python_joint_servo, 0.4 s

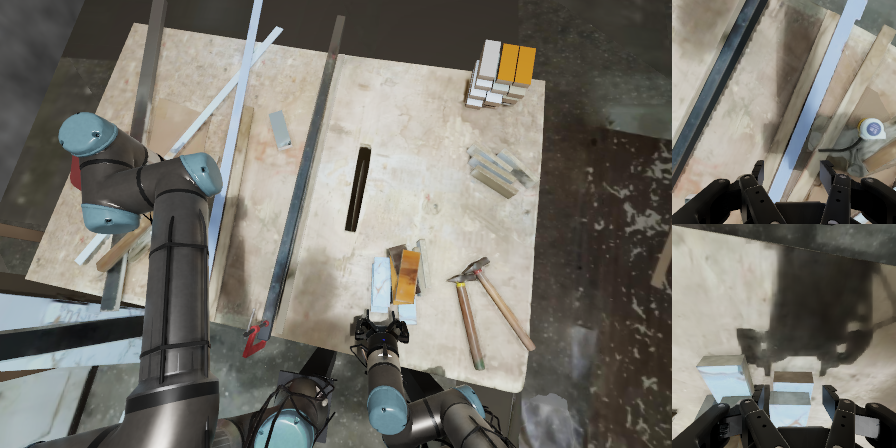R joints 117 -79 161 -204 -102 19, 283 21 39, 56 4 -83, -9 100 -1, 68. L joints 112 -72 85 -105 -90 -3, 525 565 230, 3 1 -100, -42 91 0, 66. Camera 330 97 935, 22 10 -97, 14 -99 -7
right.servo_j([2.042, -1.376, 2.810, -3.559, -1.788, 0.324])
right.gripper.move(0.068)
left.servo_j([1.954, -1.257, 1.491, -1.834, -1.574, -0.050])
left.gripper.move(0.066)

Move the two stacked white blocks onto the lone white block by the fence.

right.servo_j([2.018, -1.213, 2.791, -3.710, -1.773, 0.303])
right.gripper.move(0.069)
